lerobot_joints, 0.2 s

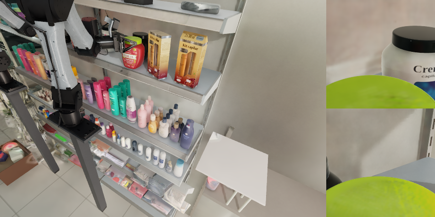R joints 28 94 38 60 65 -7, 396 -216 378, 79 -61 3, -61 -79 5, 98. L joints 3 82 29 55 34 -2, 395 179 382, 86 -51 3, -51 -86 2, 98. Camera -242 -742 600, 71 36 -60, 50 -86 8
{"right_j1.pos": 27.6, "right_j2.pos": 93.7, "right_j3.pos": 37.6, "right_j4.pos": 60.2, "right_j5.pos": 65.1, "right_j6.pos": -6.6, "right_grip.pos": 100, "left_j1.pos": 3.0, "left_j2.pos": 81.7, "left_j3.pos": 28.7, "left_j4.pos": 54.8, "left_j5.pos": 33.7, "left_j6.pos": -1.9, "left_grip.pos": 100}

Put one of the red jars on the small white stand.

{"right_j1.pos": 26.2, "right_j2.pos": 94.6, "right_j3.pos": 39.9, "right_j4.pos": 60.1, "right_j5.pos": 64.6, "right_j6.pos": -5.9, "right_grip.pos": 100, "left_j1.pos": 2.4, "left_j2.pos": 83.5, "left_j3.pos": 30.9, "left_j4.pos": 55.0, "left_j5.pos": 32.7, "left_j6.pos": -1.9, "left_grip.pos": 100}
